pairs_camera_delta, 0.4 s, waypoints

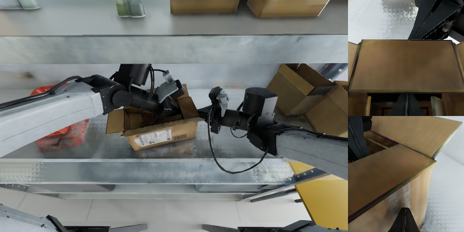R 86 -13 473, -84 -19 50, 48 -68 55, 0. L 13 -19 449, 79 21 57, 25 75 -62, 0. Camera 465, -1 -62 -78

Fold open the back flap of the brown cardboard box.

R: position x=+0 y=+0 z=+0 rotation rx=+0.1 ry=+0.1 rz=+0.0 | L: position x=+31 y=-32 z=-27 rotation rx=+3.3 ry=+8.6 rz=-7.4
